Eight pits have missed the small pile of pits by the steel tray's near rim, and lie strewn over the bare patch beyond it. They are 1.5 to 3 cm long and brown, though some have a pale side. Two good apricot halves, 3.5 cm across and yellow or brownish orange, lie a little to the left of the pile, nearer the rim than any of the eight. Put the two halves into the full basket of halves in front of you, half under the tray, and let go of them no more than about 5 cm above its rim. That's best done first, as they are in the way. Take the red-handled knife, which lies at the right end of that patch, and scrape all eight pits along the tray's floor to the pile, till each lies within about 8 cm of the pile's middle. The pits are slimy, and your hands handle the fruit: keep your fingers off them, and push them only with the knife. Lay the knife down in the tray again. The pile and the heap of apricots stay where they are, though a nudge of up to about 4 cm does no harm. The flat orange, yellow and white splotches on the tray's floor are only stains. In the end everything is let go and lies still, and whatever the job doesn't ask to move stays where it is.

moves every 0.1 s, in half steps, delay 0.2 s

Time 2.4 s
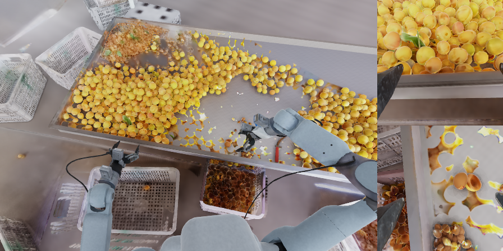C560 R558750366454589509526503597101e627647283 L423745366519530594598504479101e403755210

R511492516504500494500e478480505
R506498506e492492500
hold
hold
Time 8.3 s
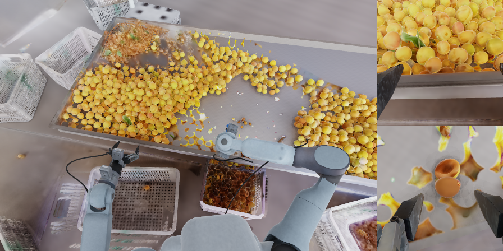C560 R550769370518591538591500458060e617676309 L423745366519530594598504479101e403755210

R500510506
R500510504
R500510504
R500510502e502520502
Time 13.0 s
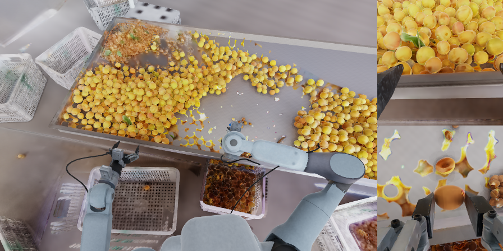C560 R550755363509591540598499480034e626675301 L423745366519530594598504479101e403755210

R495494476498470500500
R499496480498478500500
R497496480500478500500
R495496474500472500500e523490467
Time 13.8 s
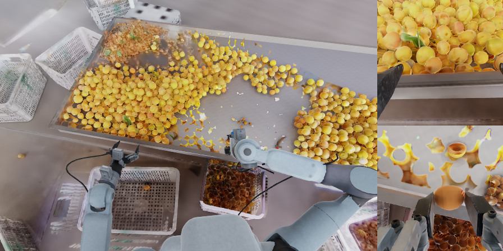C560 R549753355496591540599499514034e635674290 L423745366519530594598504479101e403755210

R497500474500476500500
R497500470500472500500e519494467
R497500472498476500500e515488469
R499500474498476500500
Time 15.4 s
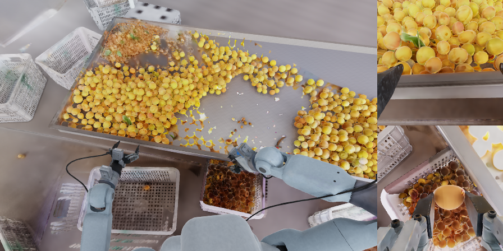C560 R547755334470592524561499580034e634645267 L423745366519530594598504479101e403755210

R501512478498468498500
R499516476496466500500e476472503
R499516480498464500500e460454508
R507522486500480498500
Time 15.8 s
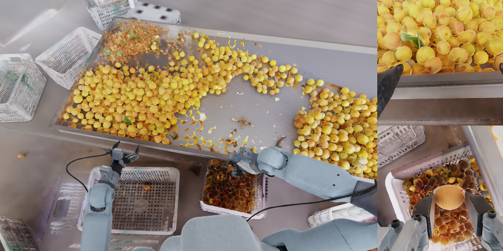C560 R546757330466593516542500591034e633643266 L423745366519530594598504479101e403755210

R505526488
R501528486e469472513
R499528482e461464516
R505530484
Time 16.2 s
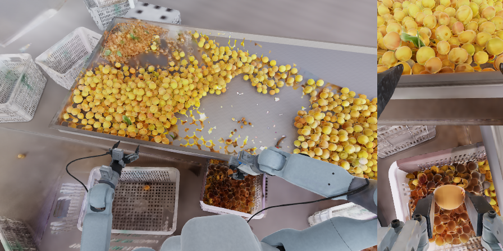C560 R546761328465593513534499594034e629639268 L423745366519530594598504479101e403755210

R501530484
R501530484
R501526486e483492517
R500526490e481492521
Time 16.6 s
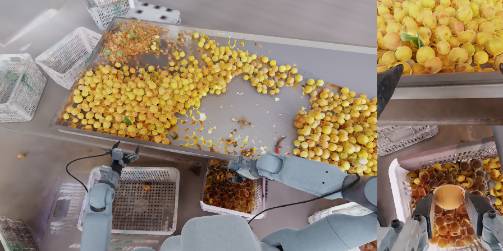C560 R546767325466593514534499594034e624636272 L423745366519530594598504479101e403755210

R504530494
R502532494
R502530496
R500530496
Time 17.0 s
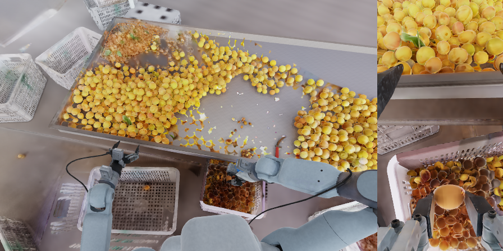C560 R546773324465593513534499594034e622636276 L423745366519530594598504479101e403755210

R500530500
R500530500
R502526500
R500526500
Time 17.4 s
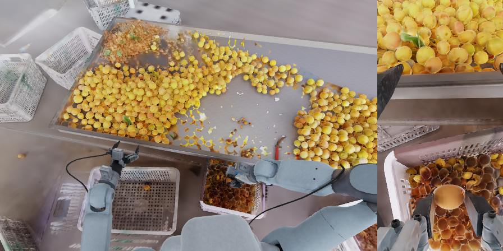C560 R546779323465593513534500594034e622639281 L423745366519530594598504479101e403755210

R500528502
R500530502
R502530502
R502530502
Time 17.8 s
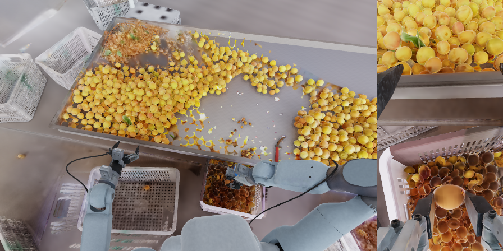C560 R546785323465593513534500594034e621643285 L423745366519530594598504479101e403755210

R500530502
R500530502
R500528502
R502528502
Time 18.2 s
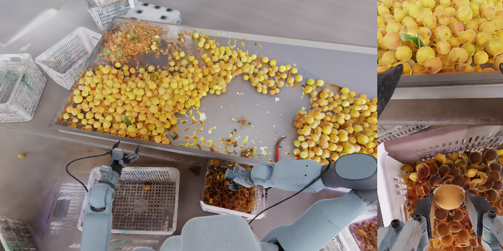C560 R546790323465593513534500594034e621646289 L423745366519530594598504479101e403755210

R502528502
R502528500
R500526500
R500524502
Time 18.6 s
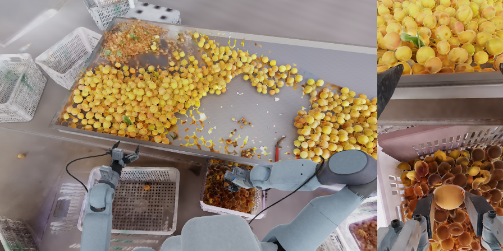C560 R546796322465593513534500594034e620650294 L423745366519530594598504479101e403755210

R500522504
R500520502
R500518502
R500516502
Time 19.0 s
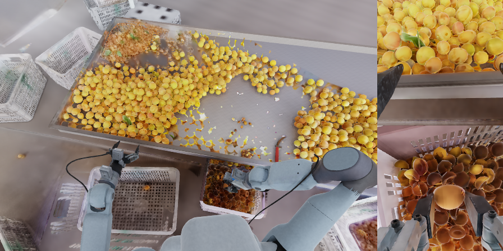C560 R546801322465593513534500594034e619654297 L423745366519530594598504479101e403755210

R500514504
R500512502
R500510502
R500510502
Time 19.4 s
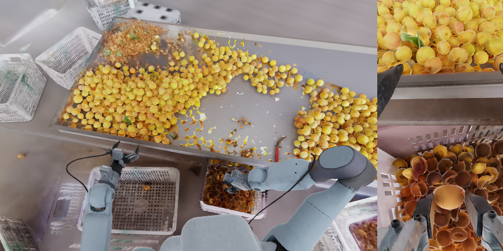C560 R546804322465593513534500594034e618656299 L423745366519530594598504479101e403755210

R500510504
R500510504
R500510504
R500510502
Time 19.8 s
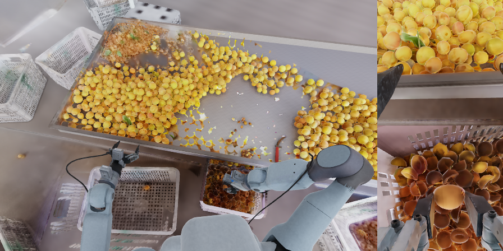C560 R546806322465593513534500594034e618658301 L423745366519530594598504479101e403755210

R502510502
R500508502
R500510504
R500510504
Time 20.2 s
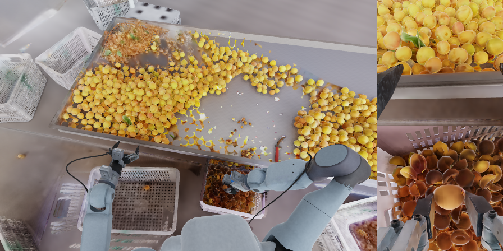C560 R546807322465593513534500594034e618659302 L423745366519530594598504479101e403755210

R502510504
R500506502
R500502502500500500523
R498500502500500500523
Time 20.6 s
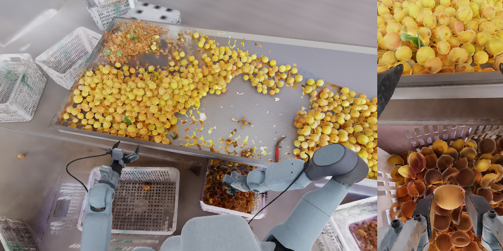C560 R546809322465593513534500594034e617660303 L423745366519530594598504479101e403755210

R500500504500500500517
R500500502
hold
hold
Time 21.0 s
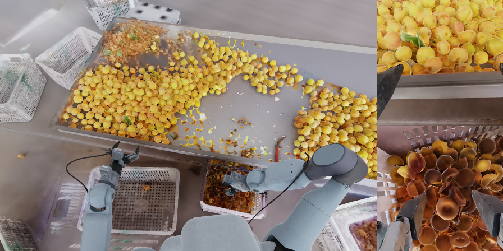C560 R546809322465593513534500594055e617660303 L423745366519530594598504479101e403755210

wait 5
R500494504e500494498
R500476510e499480488
R503450520502502498500e501458474
R501426524502504496500e502440460
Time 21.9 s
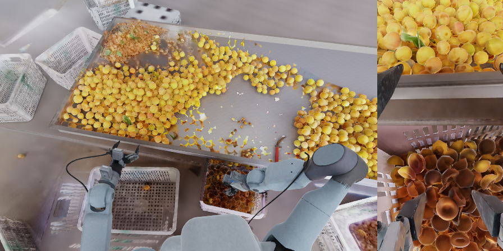C560 R546807323465593513534500594055e617657301 L423745366519530594598504479101e403755210

R499406522502504496500e501426444
R499388520504504498500e503418428
R498378510504504498500e504416412
R496374498504504498500e505420400
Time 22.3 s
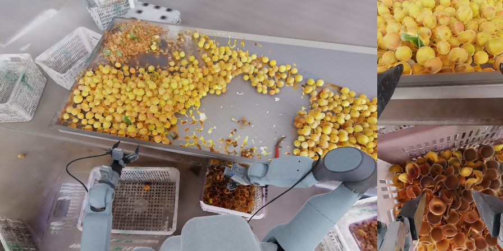C560 R547789328468594515538499593055e618645291 L423745366519530594598504479101e403755210

R493374488502506500500e507430392
R493380476502506502500e507440386
R493390468502506502500e507452384
R492402460500506504500e507466390
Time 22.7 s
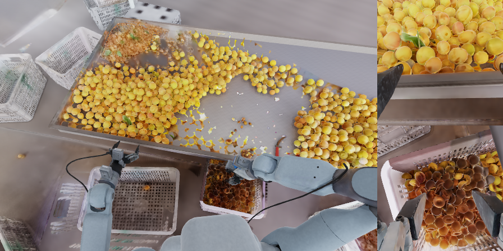C560 R546764326469593517542498591055e619631271 L423745366519530594598504479101e403755210

R490418460e507478400
R492436462500504502500e506488416
R493454468e505494436
R497474480502500502500e502498460
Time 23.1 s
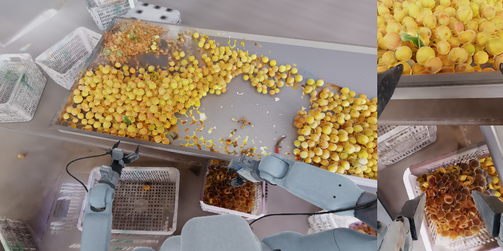C560 R544747318467593517546500589055e620625252 L423745366519530594598504479101e403755210

R500490492e501500482
R502500496
R500502496
R500502496
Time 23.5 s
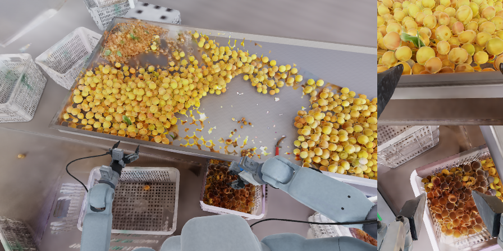C560 R543743316466592518546499589055e620625245 L423745366519530594598504479101e403755210

hold
hold
hold
R502502510500502500500e498500508
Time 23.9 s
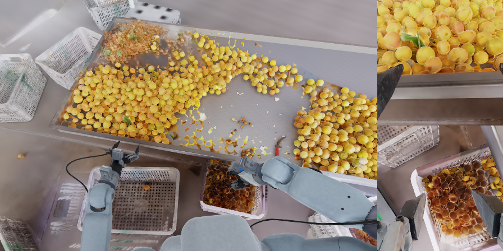C560 R543743316466592518546499589055e620625246 L423745366519530594598504479101e403755210

R504502538500506502500e497500530
R506506578500512502500e495504558
R509512614502518502500e492510584
R516522635502522504500e491518599
R521534647502526504500e491528607
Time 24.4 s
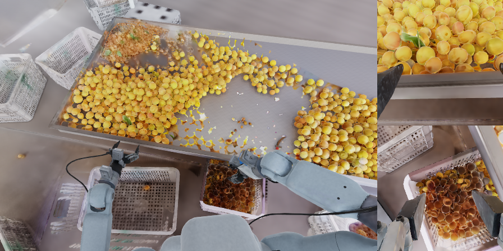C560 R544745329467592521553500585055e620626256 L423745366519530594598504479101e403755210

R529546651502528502500e491540611
R533556645502526502500e491548605
R536564630502526502500e490552595
R537562608500524500500e492552578
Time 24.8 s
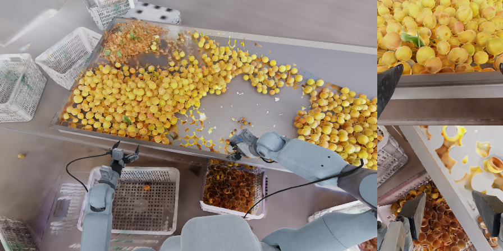C560 R549754357469591528567500574055e618633276 L423745366519530594598504479101e403755210

R532552579500518500500e495544558
R520532549500510500500e498528534
R507512522e499512514
R500500508
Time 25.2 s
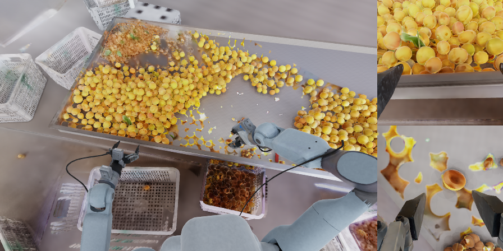C560 R556765373473591531576500565055e617640288 L423745366519530594598504479101e403755210

hold
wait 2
R494510504
R492522508
R492522508
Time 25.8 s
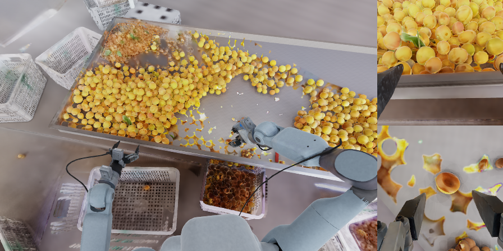C560 R556765374473591532576500565055e616642290 L423745366519530594598504479101e403755210

R494522508e467492522
R492522510e463490524
R496526508
R496528508
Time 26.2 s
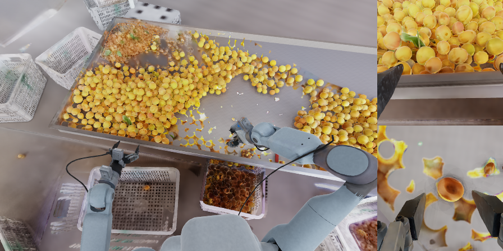C560 R554770376473591532576500565055e612642294 L423745366519530594598504479101e403755210

R494526510
R494516508
R498506504502502500494
R498500502502502500494e490494502
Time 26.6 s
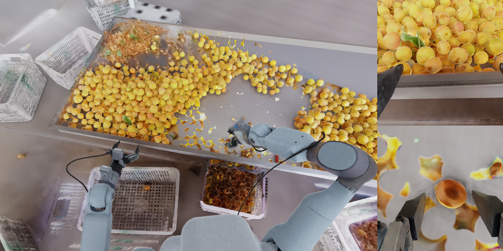C560 R553775377473591531576500565055e609643297 L423745366519530594598504479101e403755210

R498500498500500500488e490494500
R500500498500498500488
R500500500500500500488
R500500500500500500488
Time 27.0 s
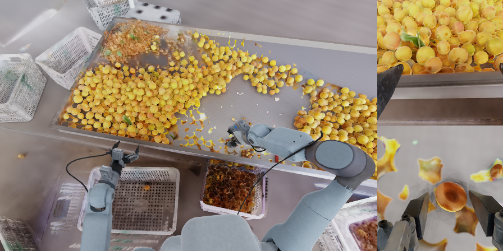C560 R553775378473591532576500564043e608643298 L423745366519530594598504479101e403755210

R500500500500500500488
R500500500500500500488
R500500500500500500488
R500500500500500500494
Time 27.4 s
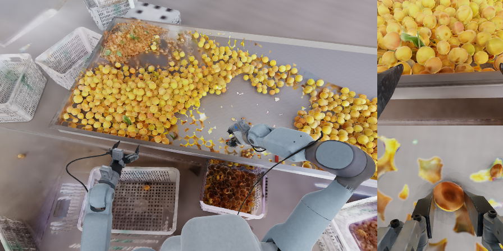C560 R553775378473591532577500564034e609643298 L423745366519530594598504479101e403755210

R500500500500500500494
R500488500500500500494
R500476500500500500504
R498468500
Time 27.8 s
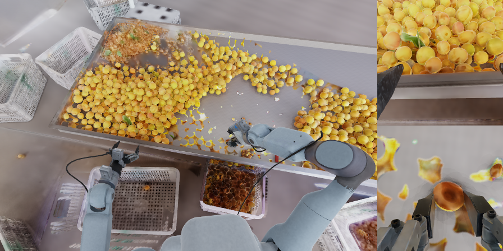C560 R553774378473591532577500564033e608642297 L423745366519530594598504479101e403755210

R500470498
R500470498
R500472500e483474487
R500470500e479472487
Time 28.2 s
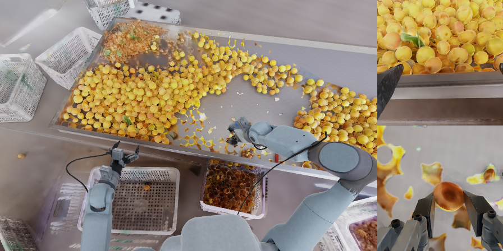C560 R553768378474591532577499564033e608639295 L423745366519530594598504479101e403755210

R502470502
R502482500
R500496500
hold
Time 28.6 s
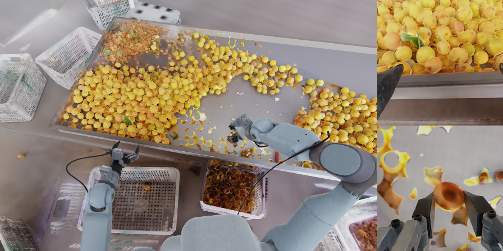C560 R553763378473591533577500564033e606636292 L423745366519530594598504479101e403755210

hold
R505496486498498500500e504494490
R514482455498492498500e514480463
R522464417500484494500e529462429
R524456375500476494500e539454396
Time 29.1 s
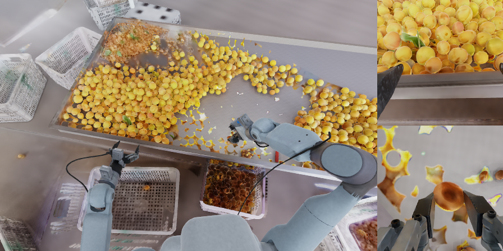C560 R554761374473591531575499566033e608633287 L423745366519530594598504479101e403755210

R517458343498472496500e544458374
R506466324496470500500e548470364
R492478320494470502500e546486366
R480488337496472502500e541500382
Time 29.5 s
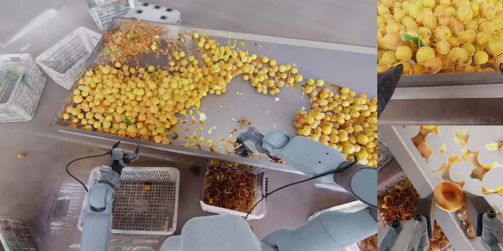C560 R558753351472592527563497578033e614627270 L423745366519530594598504479101e403755210

R478494367498476502500e532508406
R482498415498484502500e519508443
R490500464498494502500e509504478
R498500492
